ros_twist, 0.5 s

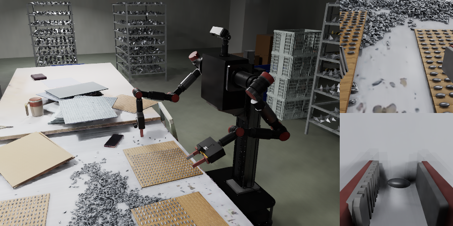R 468 -275 20, -4 0 -100, -16 -99 0, 27. L 382 401 142, 91 0 -42, 1 -100 3, 70. Camera 938 1617 888, -32 -88 -34, -94 34 0

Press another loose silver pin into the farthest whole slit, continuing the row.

right_twist: {linear: {x: -0.005, y: 0.004, z: -0.005}, angular: {x: 0.01, y: 0.00, z: -0.01}}
right_gripper: {position: 0.027}
left_twist: {linear: {x: 0.000, y: 0.000, z: 0.000}, angular: {x: 0.00, y: 0.00, z: 0.00}}
left_gripper: {position: 0.070}
